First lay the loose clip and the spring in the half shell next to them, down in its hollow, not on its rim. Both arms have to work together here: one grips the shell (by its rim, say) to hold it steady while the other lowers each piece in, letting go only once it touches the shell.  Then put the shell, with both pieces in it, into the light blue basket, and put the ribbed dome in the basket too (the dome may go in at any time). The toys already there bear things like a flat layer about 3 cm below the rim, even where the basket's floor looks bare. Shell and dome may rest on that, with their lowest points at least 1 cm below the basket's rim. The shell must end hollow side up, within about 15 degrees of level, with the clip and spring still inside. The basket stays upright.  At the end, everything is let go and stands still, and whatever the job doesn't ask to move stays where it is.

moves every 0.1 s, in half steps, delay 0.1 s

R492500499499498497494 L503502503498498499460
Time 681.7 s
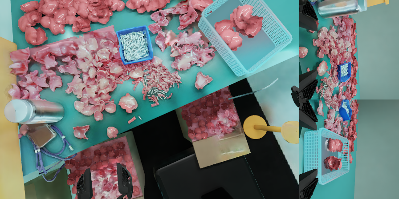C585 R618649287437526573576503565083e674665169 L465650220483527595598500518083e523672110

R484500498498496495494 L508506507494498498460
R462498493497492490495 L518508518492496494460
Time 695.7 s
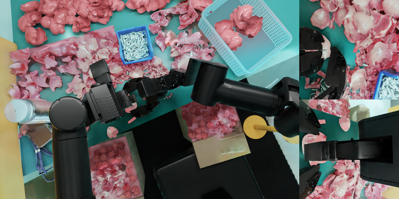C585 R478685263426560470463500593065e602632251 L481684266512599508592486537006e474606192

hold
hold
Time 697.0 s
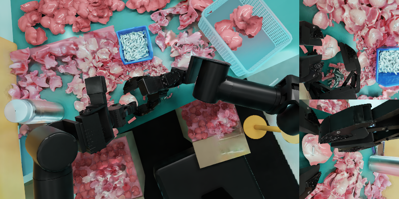C585 R479685265426560470463500593065e603630252 L481674262523592532596473507020e462608172

R504504502 L496500479525524502500
R502504501 L498502480526524500500
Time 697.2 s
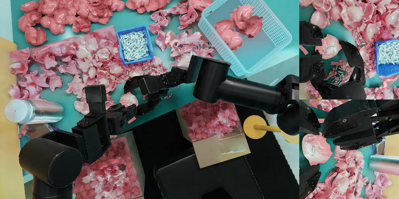C585 R479685265426560470463500593065e603630252 L481674261526588539596473496020e459608164

R502504501 L498504480525526502500
R502504501 L499506476523528503500
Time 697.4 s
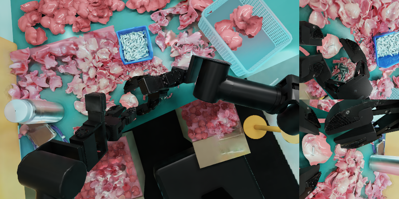C585 R479685265426560470463500593065e604630252 L481674259530584544595474484020e457610157

R502504501 L500508474524534505500
R502504501 L498512469524538505500
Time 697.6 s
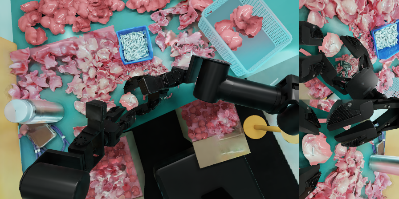C585 R479685265426560470463500593065e604630252 L481674257535580548593477471020e456610150

L498518462523544507500
Re500488504 L498522462522548509500
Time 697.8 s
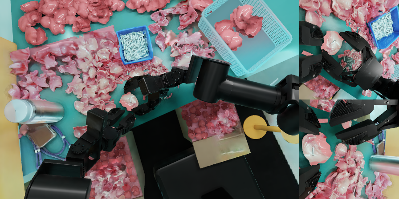C585 R479685265426560470463500593065e604630252 L481675255541576550588483455020e456611144

Re500488504 L500524463519546508500
R503500508 L499524465517542507500
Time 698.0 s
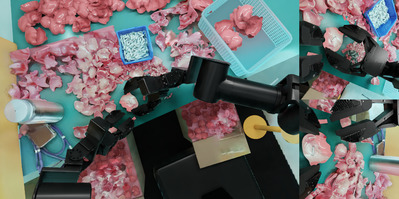C585 R479685265426560470463501593065e604629252 L481676251547574549578490439020e456611140

R501500507 L496520472513534505500
R502500505 L496518479509526504500
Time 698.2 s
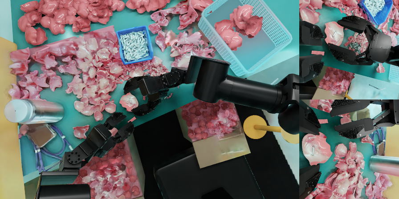C585 R479685265426560470463500593065e603629253 L481678248553572545569496427020e456612137

R503500503 L496510488506516502500
L497508490502508501500
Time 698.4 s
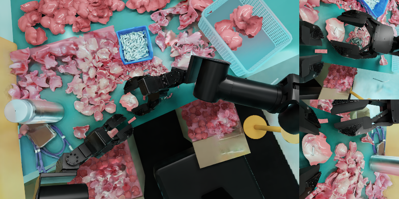C585 R479685265426560470463500593065e604629253 L481679247555571543562499422020e456612137

L500502496
hold
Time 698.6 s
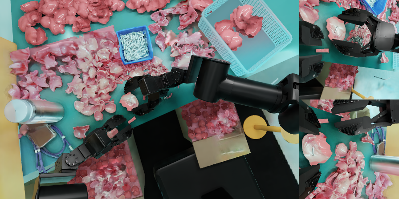C585 R479685265426560470463500593065e604629253 L481680246556571542560500420020e456613137

hold
hold
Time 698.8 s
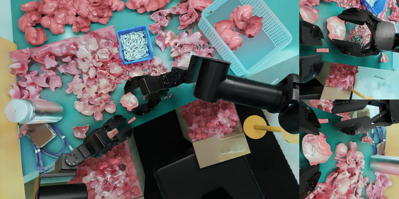C585 R479685265426560470463500593065e604629253 L481680246556571542560500420020e456613137

L501508498
L501514498
L503526499
